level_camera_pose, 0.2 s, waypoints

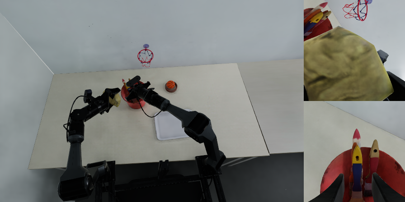R -127 862 540, -51 62 60, 76 -1 65, 34. L -199 750 425, 54 44 72, 40 -88 25, 85. Camera 1071, -2 88 47, 100 2 0
R468715385449562560576499565034 L450687356554544572540412525085

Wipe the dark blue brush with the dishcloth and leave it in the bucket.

R503700390464562569589500547035 L468697357562564544567427512070
